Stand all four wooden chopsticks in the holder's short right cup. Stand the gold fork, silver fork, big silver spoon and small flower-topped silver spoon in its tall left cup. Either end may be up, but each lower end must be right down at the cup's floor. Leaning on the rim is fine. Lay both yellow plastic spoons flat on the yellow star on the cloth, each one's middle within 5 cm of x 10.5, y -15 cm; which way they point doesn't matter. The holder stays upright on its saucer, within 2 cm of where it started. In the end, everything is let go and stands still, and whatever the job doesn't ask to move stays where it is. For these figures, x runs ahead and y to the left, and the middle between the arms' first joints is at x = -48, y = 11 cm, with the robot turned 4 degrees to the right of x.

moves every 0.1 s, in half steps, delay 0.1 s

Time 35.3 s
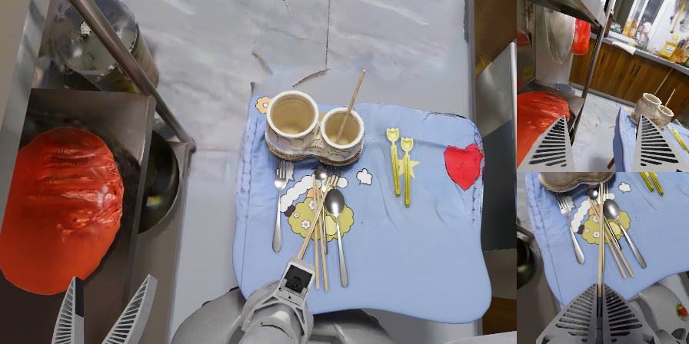C576 R498702242507597525591505458005e550562231 L435661244508538592596471504119e438605084

R517438533514532519496
R517436535514532521496
R519434535514532521496
R521436534512532523496
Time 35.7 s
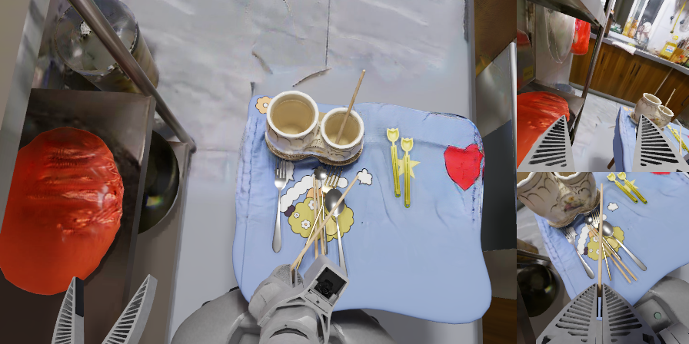C576 R499688248499594534577522441005e563561229 L435661244508538592596471504119e438605084

R523438538510530525496e575490480
R525438540508530525496e574480474
R516424551510528527496
R520424553510526529496
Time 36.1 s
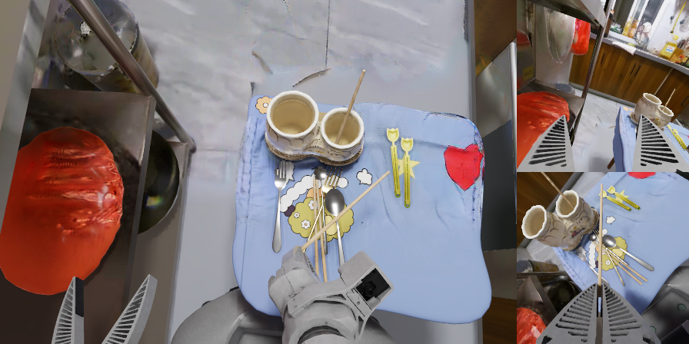C576 R502677255492591541561537430005e576561226 L435661244508538592596471504119e438605084

R526428554508526529496
R522428552505526532496e580470441
R518426553505526534496e575468436
R515418561507526534496
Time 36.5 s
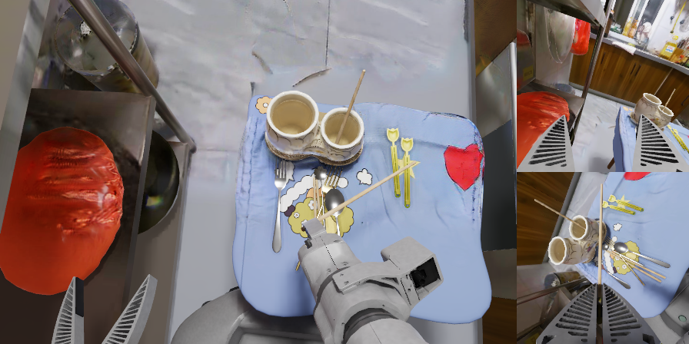C576 R507663264482586547538551422005e593559216 L435661244508538592596471504119e438605084

R519424559503524534496
R519426557501524534496
R521426563501524536496
R521428561499522536496
